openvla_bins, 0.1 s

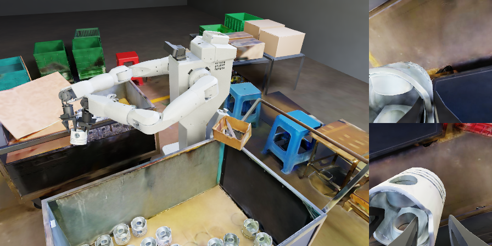R -685 45 1470, 13 99 11, -98 14 -17, 34. L -606 62 1497, -19 88 43, 97 11 20, 10. Base. Camera 1428, 0 -83 -56

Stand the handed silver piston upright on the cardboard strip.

128 128 128 128 128 128 92 128 128 128 128 128 128 0 128 128 128
